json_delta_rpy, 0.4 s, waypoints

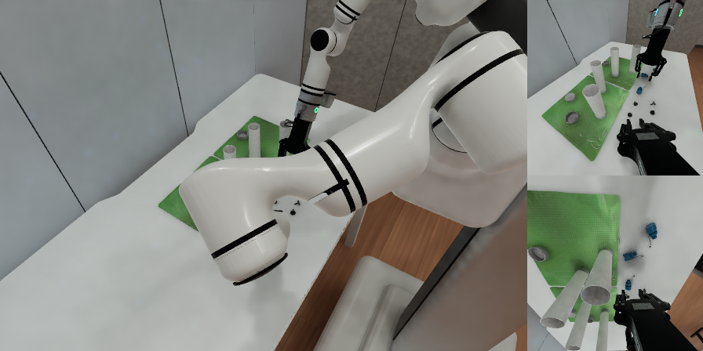R 326 -33 66, 0 44 -90, -100 -2 0, 38. L 305 134 54, 32 -56 -77, -87 -50 0, 26. Camera 22 571 747, 37 -57 -73, -84 -54 0

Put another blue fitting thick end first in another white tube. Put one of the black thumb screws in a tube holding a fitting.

{"right": {"position": {"x": -0.6, "y": 2.8, "z": -11.4}, "rotation": {"roll": 0.0, "pitch": 0.0, "yaw": -0.1}, "grip": 0.60}, "left": {"position": {"x": 4.4, "y": -8.6, "z": 3.0}, "rotation": {"roll": 2.0, "pitch": 1.3, "yaw": 0.0}, "grip": 0.41}}
